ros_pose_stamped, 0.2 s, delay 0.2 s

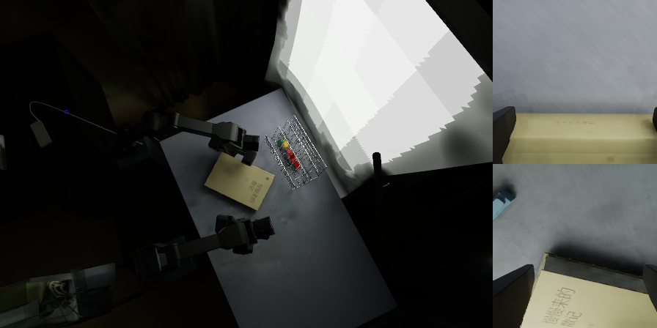R 314 -242 94, 16 25 -95, -85 53 0, 69. L 390 31 29, 3 2 -100, 64 -77 0, 85. Camera 293 -323 1193, 11 24 -96, 91 -42 -1
right_pose: {position: {x: 0.3143, y: -0.2422, z: 0.0936}, orientation: {x: -0.479, y: 0.864, z: 0.071, w: 0.133}}
right_gripper: {position: 0.0688}
left_pose: {position: {x: 0.3902, y: 0.0312, z: 0.0285}, orientation: {x: -0.941, y: -0.338, z: -0.017, w: 0.006}}
left_gripper: {position: 0.0849}

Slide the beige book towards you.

right_pose: {position: {x: 0.3144, y: -0.2422, z: 0.0937}, orientation: {x: -0.480, y: 0.864, z: 0.072, w: 0.133}}
right_gripper: {position: 0.0686}
left_pose: {position: {x: 0.3667, y: 0.0205, z: 0.0276}, orientation: {x: -0.926, y: -0.378, z: -0.017, w: 0.003}}
left_gripper: {position: 0.0858}
